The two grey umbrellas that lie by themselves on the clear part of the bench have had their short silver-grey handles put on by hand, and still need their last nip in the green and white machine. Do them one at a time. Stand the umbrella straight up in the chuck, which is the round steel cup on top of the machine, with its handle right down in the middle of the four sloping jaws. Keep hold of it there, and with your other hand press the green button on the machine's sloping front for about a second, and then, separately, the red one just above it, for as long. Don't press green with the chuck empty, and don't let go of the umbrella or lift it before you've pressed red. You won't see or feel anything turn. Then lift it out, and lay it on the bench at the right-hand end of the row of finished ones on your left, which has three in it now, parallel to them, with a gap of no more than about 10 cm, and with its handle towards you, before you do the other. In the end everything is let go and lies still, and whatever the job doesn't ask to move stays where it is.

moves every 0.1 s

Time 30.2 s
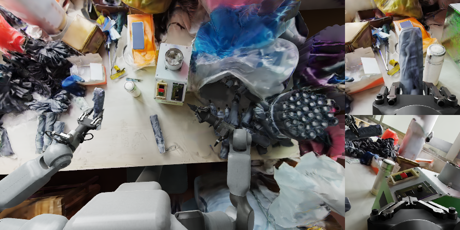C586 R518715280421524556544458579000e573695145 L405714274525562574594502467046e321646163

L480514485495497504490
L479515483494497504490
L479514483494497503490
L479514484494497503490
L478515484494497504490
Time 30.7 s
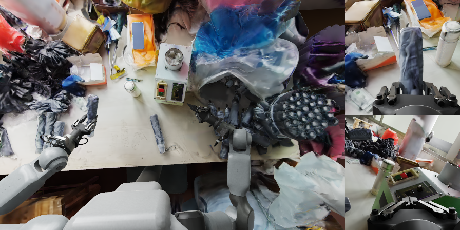C586 R518715280421524556544458579000e573695145 L393722265516572568596505472046e320637158

L479514485495498504490
L478514485495497503490
L476516484494497503490
L478514485495497503490
L478514485495497504490
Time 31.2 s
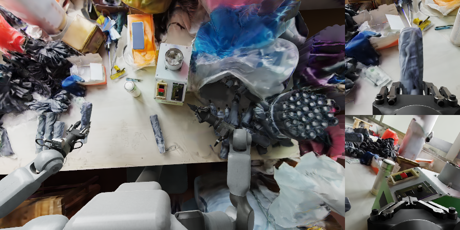C586 R518715280421524556544458579000e573695145 L380730257507579561597509477046e321629156

L477515484494497504490
L478513486495497503490
L478513486495497503490e501484501
L477514484494497503490e502484503
L478513486495498503490
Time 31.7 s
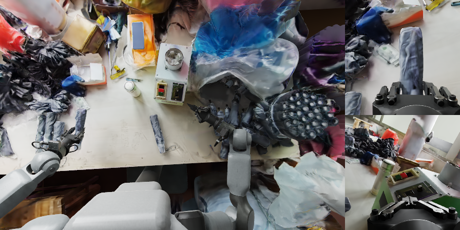C586 R518715280421524556544458579000e573695145 L368738249499585552597513481046e321623155

L478513487496498503490
L476516485496497503490
L478515486496497503490
L479516486496498503490
L478518486496498503490
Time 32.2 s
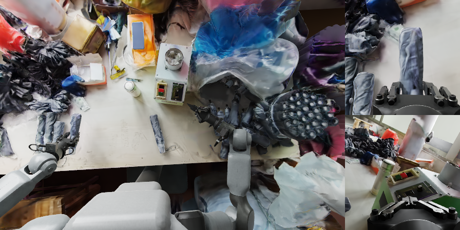C586 R518715280421524556544458579000e573695145 L356746241491589545597517484046e321620156

L478518486496498502490
L479520488497498501490
L479521489498498502490
L482521489498499502490
L491513494
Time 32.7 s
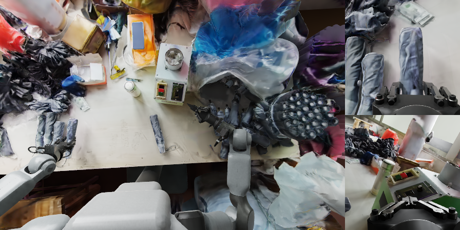C586 R518715280421524556544458579000e573695145 L345756234487591540597520486046e321622157

L494511496
L495512498
L495514496
L497511498
L498508498
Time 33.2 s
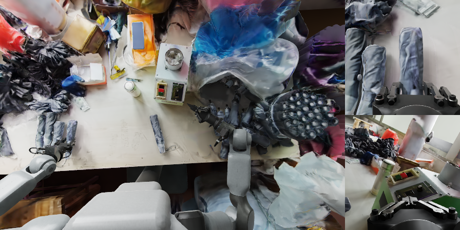C586 R518715280421524556544458579000e573695145 L342762233487591540597520486045e321624157

L499506499
L500505499
L501505500500500499490
L501505500
L500505500
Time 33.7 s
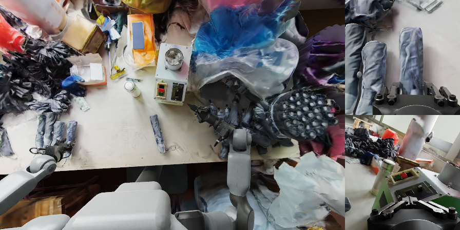C586 R518715280421524556544458579000e573695145 L340764232487591540597520486045e321625157

L501504500
L502502500
L503501501
L503500501
L503500501
L504500501
L503500500
L503500500
L502500500
hold
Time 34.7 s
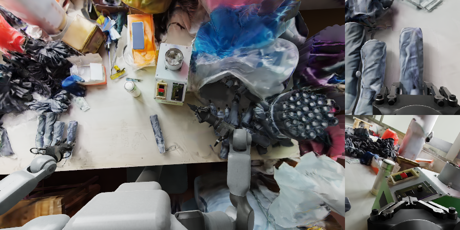C586 R518715280421524556544458579000e573695145 L340765232487591540597520486045e321626158

hold
hold
L501500500500500500527
L501500500500500500527
L500500500500500500524
L499500500500500501507
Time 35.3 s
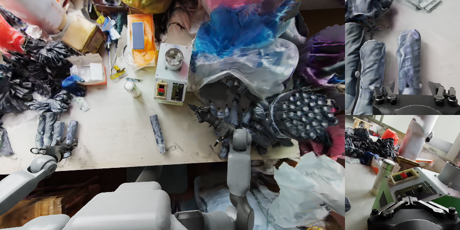C586 R518715280421524556544458579000e573695145 L341765232487591540597520486071e321626157

hold
hold
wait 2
L501487497
L501473495
L506473497500499499500
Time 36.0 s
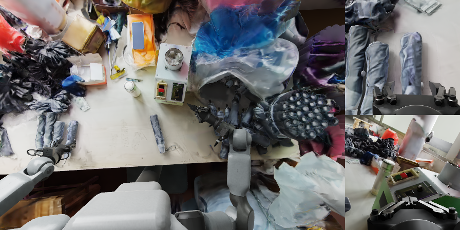C586 R518715280421524556544458579000e573695145 L341759230487591540597520487071e321620157

L513480499500498498500
L524483500500497497500
L530481501500497497500
L531483501500498497500
L532487502500498497500
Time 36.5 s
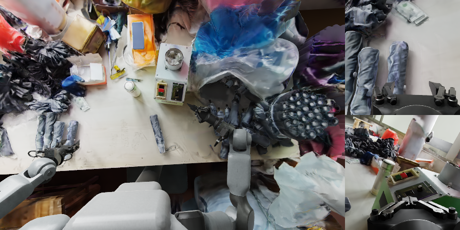C586 R518715280421524556544458579000e573695145 L352751230489592539598516492071e322618156

L535492501500497497500
L536494502500498497500
L537496501500499497500
L538498502501498498500
L536499501500498497500
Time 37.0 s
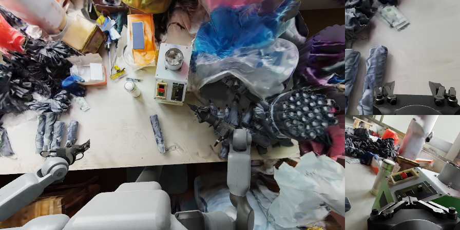C586 R518715280421524556544458579000e573695145 L370749231490592538599512496071e321629157

L537500501500498497500
L535500502501498498500
L537500500500498497500
L534499501500498497500
L537499502500498497500
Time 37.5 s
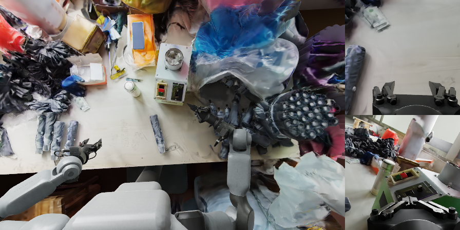C586 R518715280421524556544458579000e573695145 L387750232492592538600509500071e322648160

L535500500500498497500e510547503
L536500501500498497500e513549503
L536500500500497497500
L535499500500498497500
L535500499500498497500
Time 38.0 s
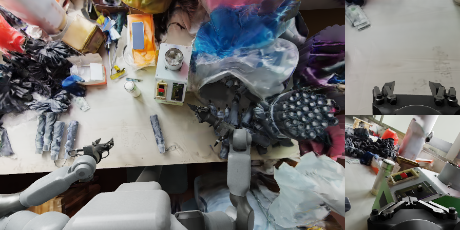C586 R518715280421524556544458579000e573695145 L404749233494592538600505504071e329671164

L537500500499497497500
L534501500499497497500
L533501501500497497500e520527520
L534501500500497497500e512505547
L533501500500498498500
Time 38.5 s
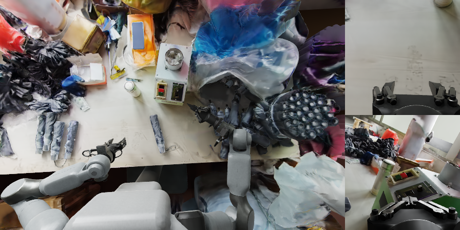C586 R518715280421524556544458579000e573695145 L422749233498593537599498511071e338684178

L530501502500499499500
L532501502500499499500
L530501502500498499500e524476568
L529500503501499499500
L531501502500498499500
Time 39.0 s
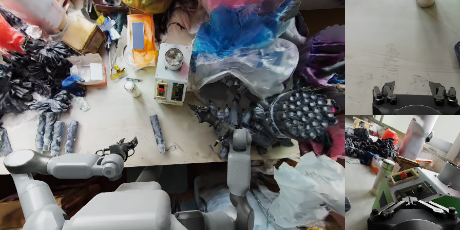C586 R518715280421524556544458579000e573695145 L439750233500593536599494515071e348674212

L530501501500498499500e536483548
L530500504501498499500
L532502502500497498500
L531501502500497498500
L531501502500497499500e538490527
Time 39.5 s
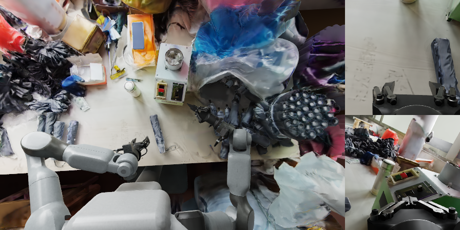C586 R518715280421524556544458579000e573695145 L456750234502593536598490520071e366670230

L532501502500498499500e539491524
L530501503501498498500
L517501503
L514501501500498499500e517494509
L514500501e519491511
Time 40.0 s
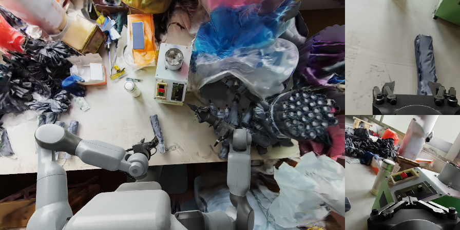C586 R518715280421524556544458579000e573695145 L468750234504593536597487523071e379668238

L514500503500499500500
L511501502
L509501502500498499500
L507501500e509493505
L506501501e509491506
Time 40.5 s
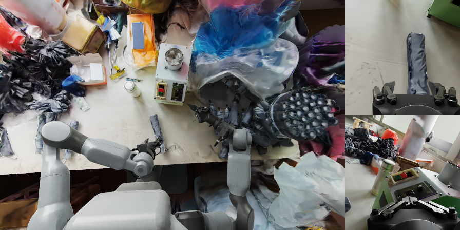C586 R518715280421524556544458579000e573695145 L473750235504593536596486524071e385667240

L505500502
L504501502
L504501501
L504500501500499500500
L503500500e504495503
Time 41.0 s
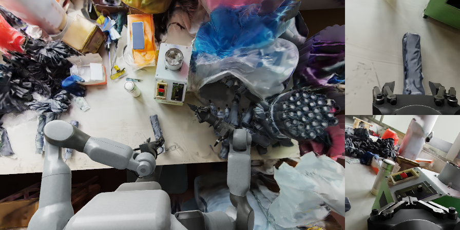C586 R518715280421524556544458579000e573695145 L476750235504593537596486524071e388666241

Le502495503
hold
hold
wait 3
L500514506
L502525511
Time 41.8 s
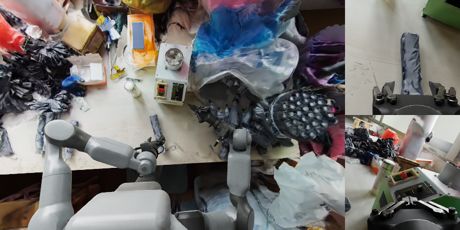C586 R518715280421524556544458579000e573695145 L476753237505593537596486524071e389666242

L500529511
L500517507
L499514505500499500500
L501514506
L499515506
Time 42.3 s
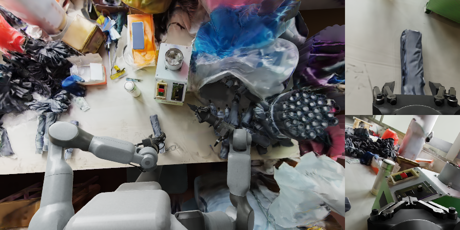C586 R518715280421524556544458579000e573695145 L477762240504593537596486525071e388670240

L500512505e497512494
L500509504e497512494
L500507502
L501505503
L501505503
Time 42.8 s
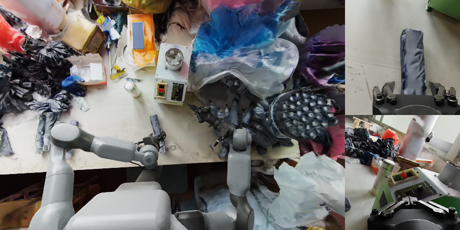C586 R518715280421524556544458579000e573695145 L477766242504593537596486525071e388674238

L501506503
L501506502
L500505501
L500502500
hold
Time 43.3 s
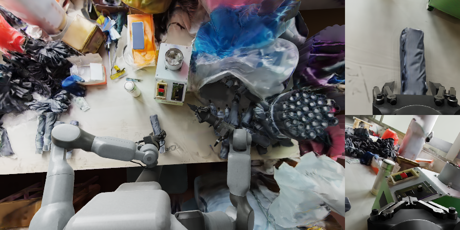C586 R518715280421524556544458579000e573695145 L477767242504593537596486526071e388675237

Le499505497
Le499505497
hold
hold
hold
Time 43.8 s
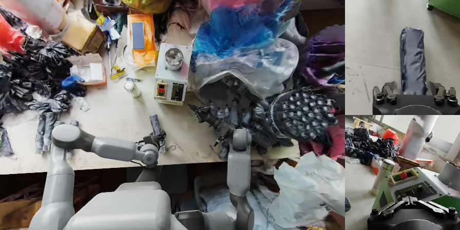C586 R518715280421524556544458579000e573695145 L477768242504593537596486525071e387676237

L501500501500499500460
L500500501500499500460
L500500500500500500460
L500501500500500500460
L500501500500500500460
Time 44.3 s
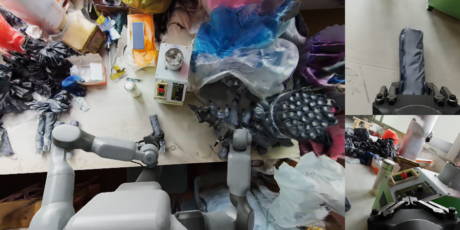C586 R518715280421524556544458579000e573695145 L477767243504593537596486526048e388676237

L500500500500500500460
L500500500500500500460
L500497501
L501493501502501500490
L504470508509504498490
L508448513515508496490
